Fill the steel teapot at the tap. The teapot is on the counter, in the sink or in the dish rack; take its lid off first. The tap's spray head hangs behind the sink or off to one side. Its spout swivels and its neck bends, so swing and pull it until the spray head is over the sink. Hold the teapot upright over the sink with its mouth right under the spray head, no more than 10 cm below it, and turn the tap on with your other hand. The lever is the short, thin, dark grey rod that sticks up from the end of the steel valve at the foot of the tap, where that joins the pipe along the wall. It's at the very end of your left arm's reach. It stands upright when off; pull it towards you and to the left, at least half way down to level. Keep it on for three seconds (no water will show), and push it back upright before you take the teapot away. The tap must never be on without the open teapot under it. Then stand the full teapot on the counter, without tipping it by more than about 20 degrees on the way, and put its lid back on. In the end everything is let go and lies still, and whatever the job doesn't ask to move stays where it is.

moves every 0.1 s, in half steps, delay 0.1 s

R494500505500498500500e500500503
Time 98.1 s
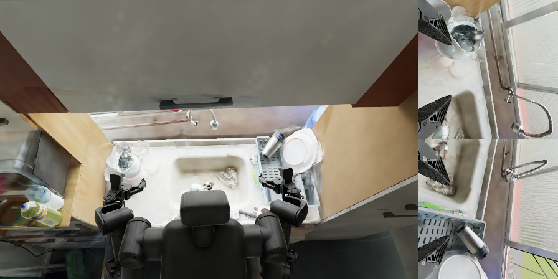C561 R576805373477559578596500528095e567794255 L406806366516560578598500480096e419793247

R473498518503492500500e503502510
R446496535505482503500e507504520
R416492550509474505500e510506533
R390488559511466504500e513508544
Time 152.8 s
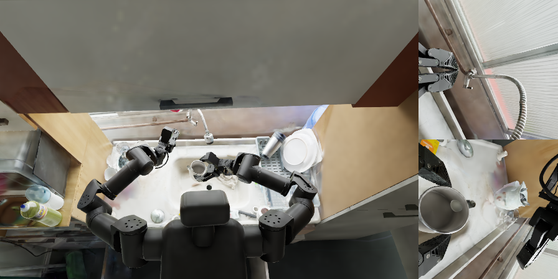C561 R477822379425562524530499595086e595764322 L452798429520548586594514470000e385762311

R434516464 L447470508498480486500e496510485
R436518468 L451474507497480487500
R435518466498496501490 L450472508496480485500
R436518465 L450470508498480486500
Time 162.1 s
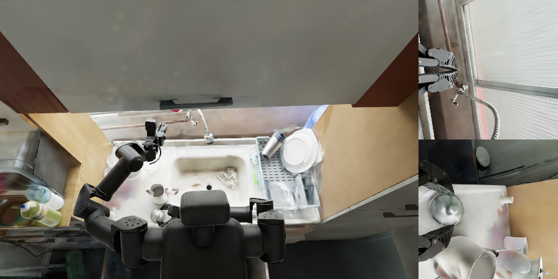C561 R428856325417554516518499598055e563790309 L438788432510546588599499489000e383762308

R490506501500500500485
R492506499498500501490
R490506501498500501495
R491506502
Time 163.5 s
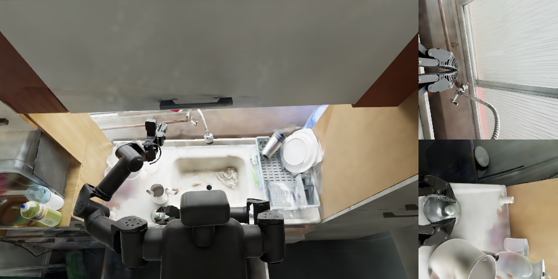C561 R425857325417553516518500598026e560791308 L438788432510546588599499489000e383762308

R502504499500500500484
R503504500500500500486
R503504500499500498488
R503504500500500497492
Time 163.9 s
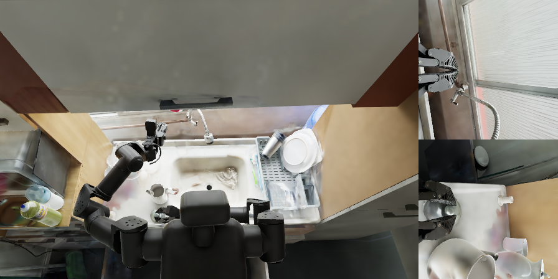C561 R425857325416553515518500598020e560791309 L438788432510546588599499489000e383762308

R503504500500500497492
R502468499500500500492
R502434499
R494404505
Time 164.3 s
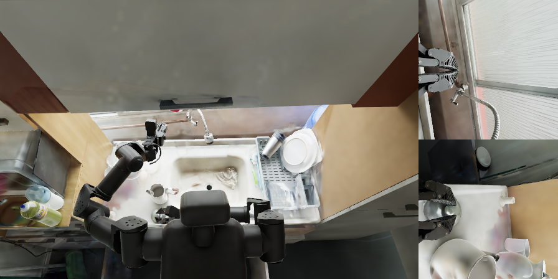C561 R427854324418555515518500598020e561790310 L438788432510546588599499489000e383762308

R489394509
R491396508
R491396505
R491412521501500502490
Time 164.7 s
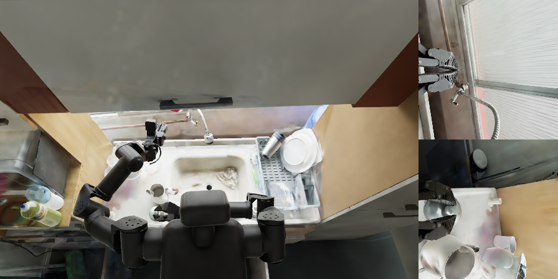C561 R427836324418555515518500598020e563787314 L438788432510546588599499489000e383762308

R493430538
R490456563502502499490
R492478572500504494490
R492484559
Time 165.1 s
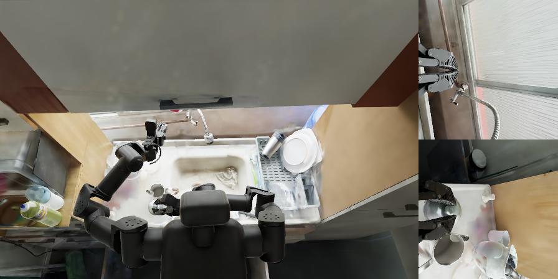C561 R427830334421559515519500598020e561784319 L438788432510546588599499489000e383762308

R492484556500502497490
R495490556499502496490
R492486562503504497490
R491488533
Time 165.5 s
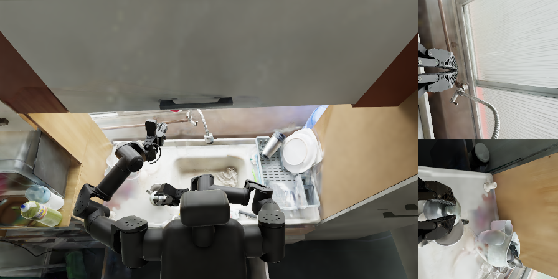C561 R427830345423562517521500598020e558782323 L438788432510546588599499489000e383762308

R492488525500502500490
R493488526
R492486531500500500490e492482522
R492488525e492482522
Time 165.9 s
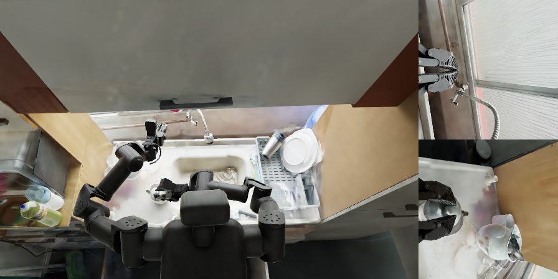C561 R428831349425564517522500598020e557780326 L438788432510546588599499489000e383762308

R491486521503500500490
R493488514
R492488512
R493488514501502502490
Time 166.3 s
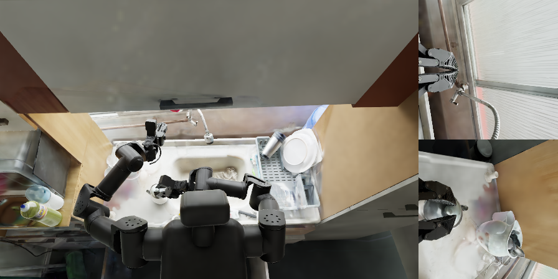C561 R428831353426565517522500598020e556778328 L438788432510546588599499489000e383762308

R492486515
R491486511e494486515
R491488508e496486514
R494488505
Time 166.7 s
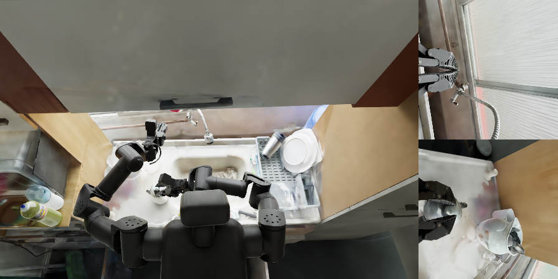C561 R427831355426565518523499597020e556777329 L438788432510546588599499489000e383762308

R494488502
R493488501
R493488501
R494490500
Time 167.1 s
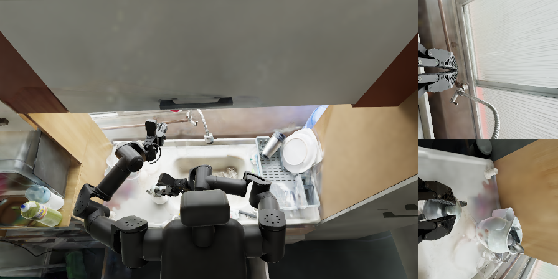C561 R427830355426565518523499597020e556776330 L438788432510546588599499489000e383762308

R496492498
R497496500
hold
hold
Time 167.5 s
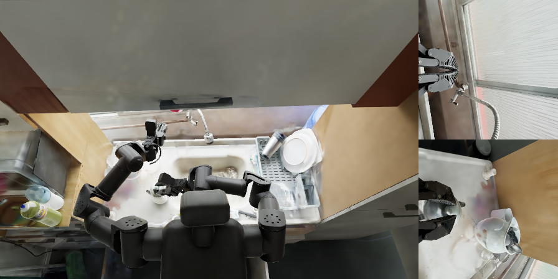C561 R427829355425564518523499597020e556776330 L438788432510546588599499489000e383762308

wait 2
R500508500
R500518500
R503526497
R503526495
R502518496
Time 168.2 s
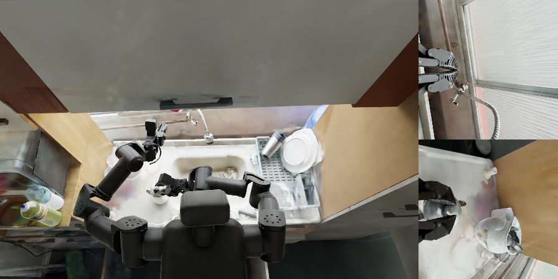C561 R426832355425564519523499597020e555776329 L438788432510546588599499489000e383762308

R499510498
R494506500
R494506500e489492509
R494506500e491490511
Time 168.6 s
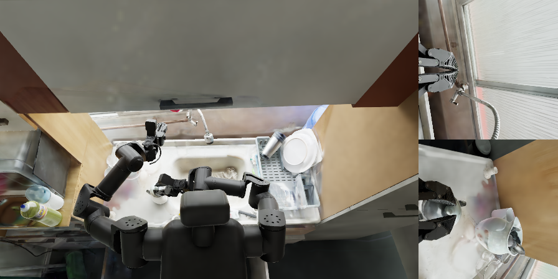C561 R425833355425563518523499597020e555777329 L438788432510546588599499489000e383762308

R500508500500500503490
R504508499501500507490
R509512498502500509490
R508510494502500512490
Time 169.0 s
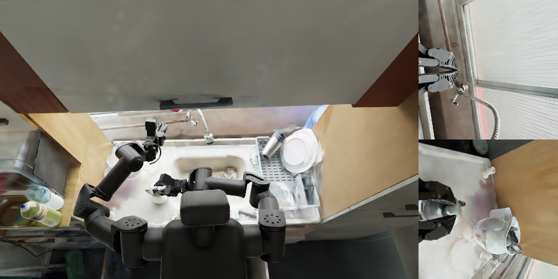C561 R425833356422559519523499597020e557777329 L438788432510546588599499489000e383762308

R508510494502500512490
R510514494501500510490
R508512494
R507512496
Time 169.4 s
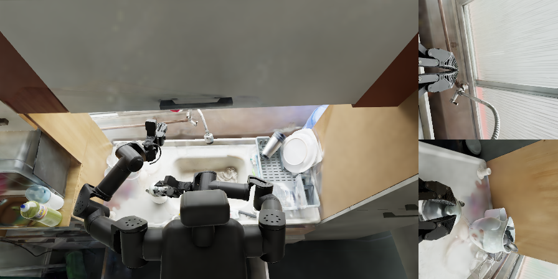C561 R426834356418553520523499597020e560779327 L438788432510546588599499489000e383762308

R503506497
R503506497
R503506497
R503506497
R503506497
R503504497
R503504497
R502504499
R502504499
R502504499
R502504499
R502504499
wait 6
R502502499500500500521
R502502499500500500521
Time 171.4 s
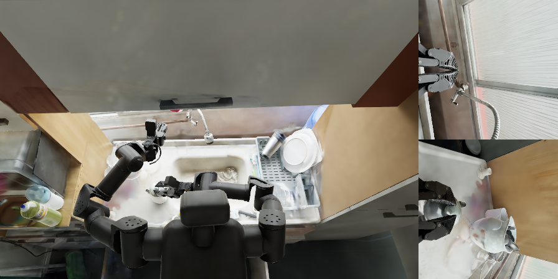C561 R426834355417553520523500597022e560779326 L438788432510546588599499489000e383762308

R500502500500500500517
R501500504502500499508
R501500504
hold
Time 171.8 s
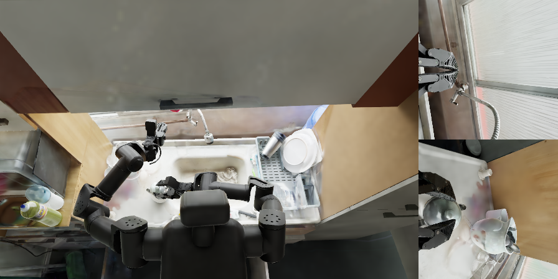C561 R426834355418553519523500597040e561779326 L438788432510546588599499489000e383762308

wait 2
R513478500
R525458495
R538434492
R546418490501500507500
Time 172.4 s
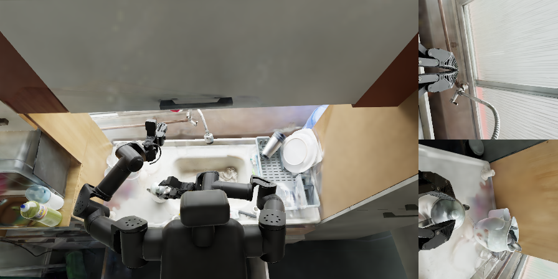C561 R432830353419555519523500597040e567777327 L438788432510546588599499489000e383762308

R558414488
R567414486
R537440495
R508470501
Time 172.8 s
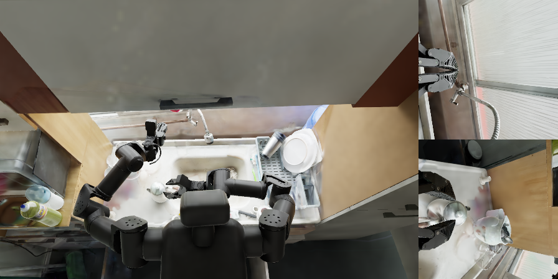C561 R444817351418554520524500597040e577773327 L438788432510546588599499489000e383762308

R493484498
R492484496
R492484496
R492484496
R493488498
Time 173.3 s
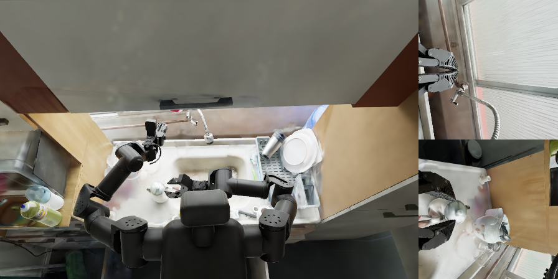C561 R443817351418554520523500597040e579772326 L438788432510546588599499489000e383762308

R494492500
R497494500
R497496500
hold
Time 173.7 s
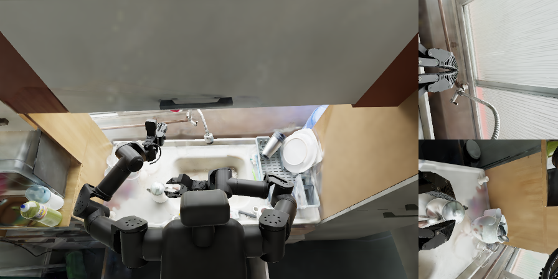C561 R443816351418553520523500597040e579772327 L438788432510546588599499489000e383762308

hold
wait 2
R500500500500500500540 L500500500500500500540
R500500500500500500540 L500500500500500500540
R500500500500500500540 L500500500500500500540
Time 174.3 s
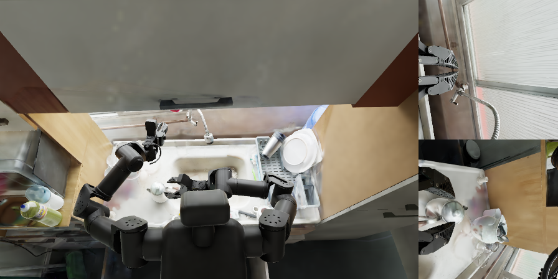C561 R443816351417553520523500597067e579772327 L438788432510546588599499489026e383762308

R500500500500500500528 L500500500500500500540
R500500500500500500516 L500500500500500500540
R500500500500500500508 L500500500500500500540
L500500500500500500533
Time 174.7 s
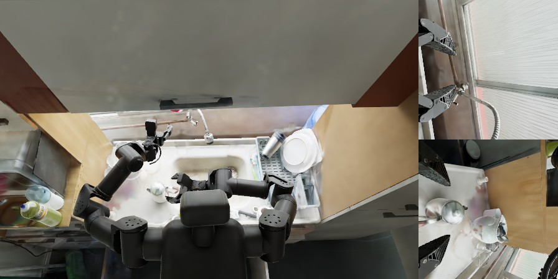C561 R443815351417553520523500597095e579772327 L438788432510546588599499489075e383762308

L500500500500500500520
L500500500500500500510
hold
hold
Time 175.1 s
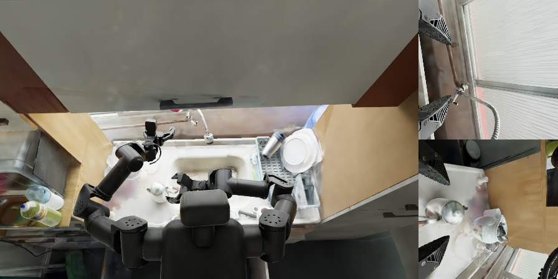C561 R443815351417553520523500597095e579772327 L438788432510546588599499489096e383762308

hold
hold
hold
hold
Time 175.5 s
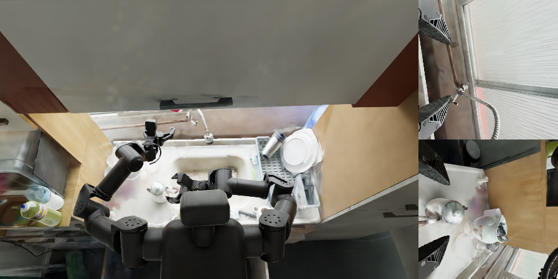C561 R443815351417553520523500597095e579772327 L438788432510546588599499489096e383762308

hold
hold
hold
hold
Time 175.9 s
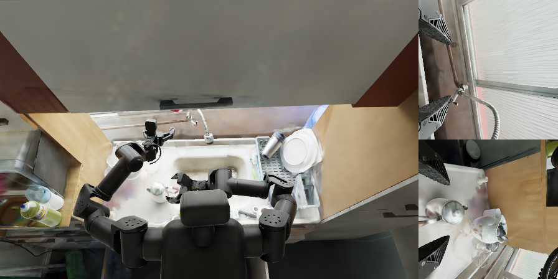C561 R443815351417553520523500597095e579772327 L438788432510546588599499489096e383762308

hold
hold
hold
hold
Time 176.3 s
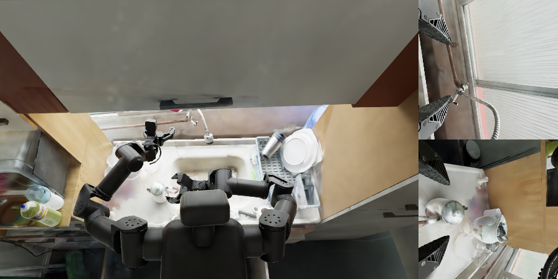C561 R443815351417553520523500597095e579772327 L438788432510546588599499489096e383762308

done
